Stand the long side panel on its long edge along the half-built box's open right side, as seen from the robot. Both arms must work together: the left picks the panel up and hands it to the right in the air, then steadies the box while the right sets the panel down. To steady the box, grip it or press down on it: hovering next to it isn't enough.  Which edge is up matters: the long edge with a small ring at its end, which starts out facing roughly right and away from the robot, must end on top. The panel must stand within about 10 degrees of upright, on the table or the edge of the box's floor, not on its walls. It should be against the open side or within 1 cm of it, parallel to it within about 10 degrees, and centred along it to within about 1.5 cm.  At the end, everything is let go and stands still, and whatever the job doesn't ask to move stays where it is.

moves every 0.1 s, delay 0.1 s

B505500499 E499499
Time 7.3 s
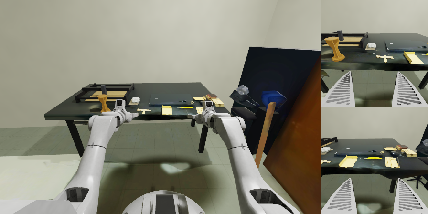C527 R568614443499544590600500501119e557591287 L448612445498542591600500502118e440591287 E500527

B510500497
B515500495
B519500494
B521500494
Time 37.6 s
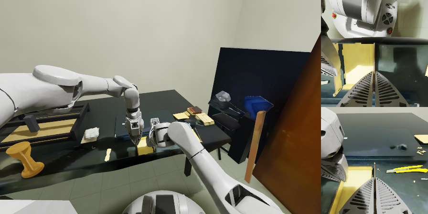C528 R487644402482570569597500526002e543598280 L463648400498600508403500474002e438523327 E500527

R499506500
R499504499
R499502499
hold
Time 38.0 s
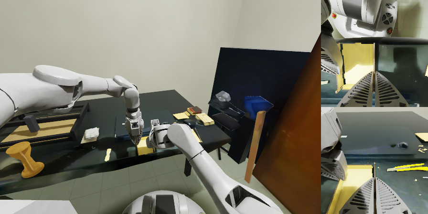C528 R487645402482570569597500525002e543598279 L463648400498600508403500474002e438523327 E500527

hold
hold
hold
R500500500501500500514
R500499500501500500510
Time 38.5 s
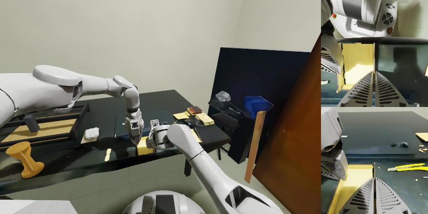C528 R487646402482570569597500525005e543598279 L463648400498600508403500474002e438523327 E500527

R500499500500500500518
R500498501500500500512
R501493498500500500507 L500500500500500500514
R502488495 L500500500500500500507
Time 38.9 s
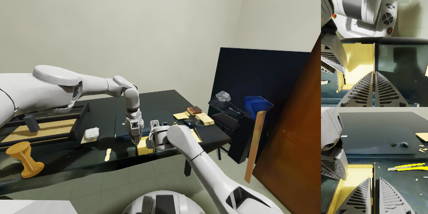C528 R487645401482570569597500526022e543599278 L463648400498600508403500474005e438523327 E500527

R503480490500500501506 L500500500500500500514
R505475487500500501506 L500500500500500500509
R510470487500500500517e484498492 L500495500500500500514
R513468488500499500515e481496494 L501490500500500500510
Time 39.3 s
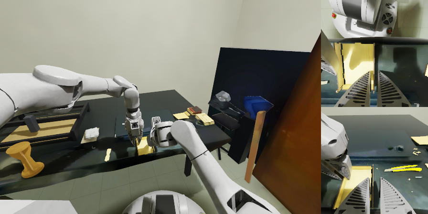C528 R490636398482570570597500525033e541599277 L462647400497600508403500474020e437522327 E500527

R507479492499499500508 L501491499500500500506
R501492497 L499484499500500500506
R500497500 L497478498500499500505
R501498501 L497478500
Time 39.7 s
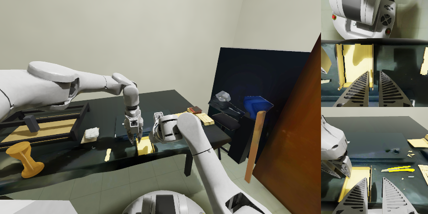C528 R492631395482570569597500526041e538598276 L461642399497600507403499475028e435519326 E500527

R501498501 L497482500501499499509
R500497501 L496485500500500499508e496485497
R500497501 L495486499500500500505e500486498
R501498501 L499486502
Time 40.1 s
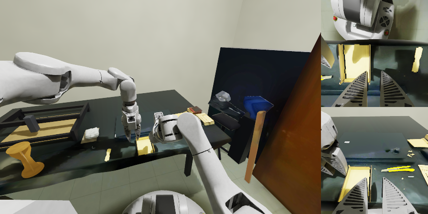C528 R492631395482570569597500526041e538598276 L458637398496600507403498475034e432515325 E500527

R500498501 L502489501
R500497501 L499492500
R500497501 L498493499
R500498501 L497493499
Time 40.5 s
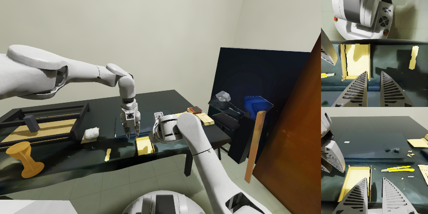C528 R492631395482570569597500526041e538598276 L458633398497600508403499475034e431512324 E500527

R500498501 L498493499
R500497501 L499496499e502493499
R500497501 Le504494500
R500498501 L505496502
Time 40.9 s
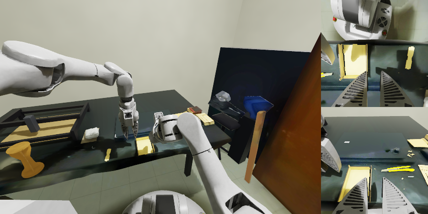C528 R492631395482570569597500526041e538598276 L456632398496600507403498475034e431510324 E500527

R500498501 L506497502
R500497501 L504499501
R500497501 L503499501
R500498501 L503500500
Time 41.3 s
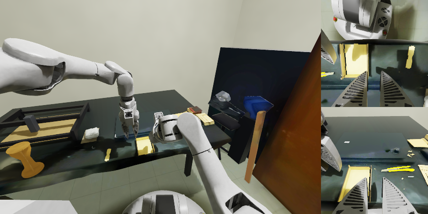C528 R492631395482570569597500526041e538598276 L457632398497600508403499475034e431510324 E500527

R500498501 L503500500
R500497501 L503500500
R500497501 L503500500
R500498501 L503500500
R500498501 L503500500
R500497501 L503500500
R500497501 L503500500
R500498501 L503500500
R500498501 L503500500
R500498501 L502499500
R500497501
R500497501
R501498501
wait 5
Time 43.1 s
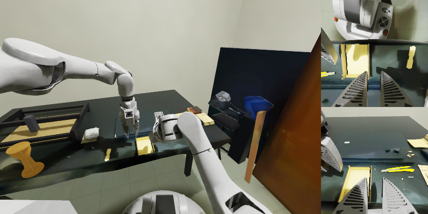C528 R492631396482570569597500526041e538598276 L458631398497600508403499475034e431510324 E500527

done
